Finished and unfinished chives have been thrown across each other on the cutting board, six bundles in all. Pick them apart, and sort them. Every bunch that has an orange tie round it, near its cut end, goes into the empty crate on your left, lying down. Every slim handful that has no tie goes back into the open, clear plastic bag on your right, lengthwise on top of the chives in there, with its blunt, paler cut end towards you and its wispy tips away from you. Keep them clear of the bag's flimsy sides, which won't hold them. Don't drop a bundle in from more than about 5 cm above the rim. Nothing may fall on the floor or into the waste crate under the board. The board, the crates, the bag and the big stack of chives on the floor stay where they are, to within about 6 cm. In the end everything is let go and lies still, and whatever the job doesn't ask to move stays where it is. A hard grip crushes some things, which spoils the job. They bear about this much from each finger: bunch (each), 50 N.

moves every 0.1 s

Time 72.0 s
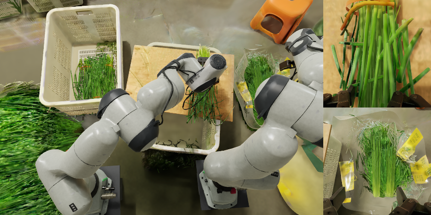C571 R653750386498598520600500508088e583632293 L554789382501599517600500496055e473672298

L453446514
L436454518500500501490
L418468523
L409479527500500501490
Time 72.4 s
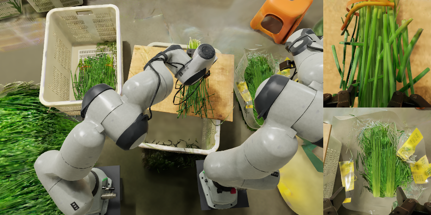C571 R653750386498598520600500508088e583632293 L537778386500599516600501498055e464660297

L405486529
L405489530501500500490
L407488530
L410486530501500499490
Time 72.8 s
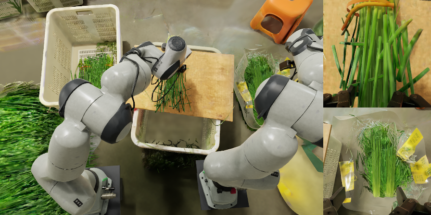C571 R653750386498598520600500508088e583632293 L507779393499599515600501500055e452652299

L411485530
L412484531502500499490
L412484532
L413484533502500500490
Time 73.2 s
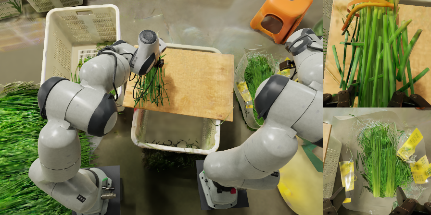C571 R653750386498598520600500508088e583632293 L483778399499599514600501501055e443647300

L413484534
L413484535502500500490
L413484536
L413485537503500499490
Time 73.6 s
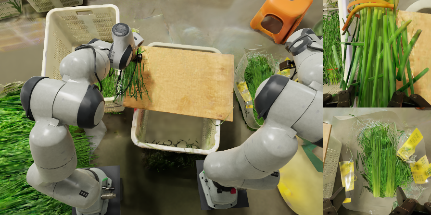C571 R653750386498598520600500508088e583632293 L452778407498599513600502503055e432646303

L413485537503500499490
L413485538
L415488538502500500490
L418491541
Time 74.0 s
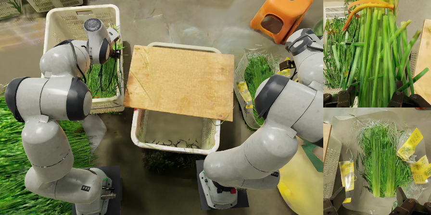C571 R653750386498598520600500508088e583632293 L424777412499599513600501506055e423646305

L426501542502500501490
L432512542
L442528540
L448539539501501501490
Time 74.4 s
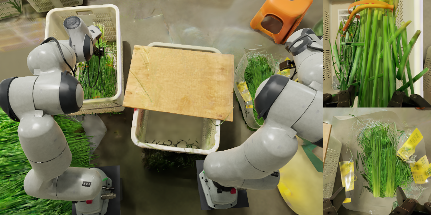C571 R653750386498598520600500508088e583632293 L404781416498599513600501507055e416650309

L457551538
L463559538502501501490
L472570536
L479578534502501501490
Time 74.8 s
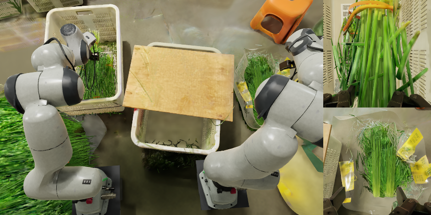C571 R653750386498598520600500508088e583632293 L394796418498599512600501509055e412659317

L486586532
L490591530503501500490
L491592530503501500490
L491591529504501500490
